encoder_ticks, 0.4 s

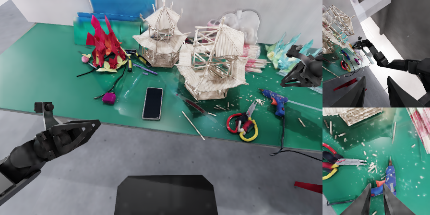R joints -34 53 23 -63 -55 62 69, 562 -439 133, 21 27 -94, 80 -60 1, 19. L joints -14 -54 -26 102 109 -57 -24, 354 192 230, 31 -91 29, -58 7 81, 34. Torso joints 69. Base. Camera 217 26 550, 50 0 -87, -1 -100 0
1658,2652,2311,1335,1421,2757,2836,19,1887,1437,1755,3206,3291,1398,1778,34,69,0,0,2048

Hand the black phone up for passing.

1658,2651,2312,1335,1422,2757,2836,20,1887,1437,1755,3206,3291,1398,1778,35,69,-19,8,2048
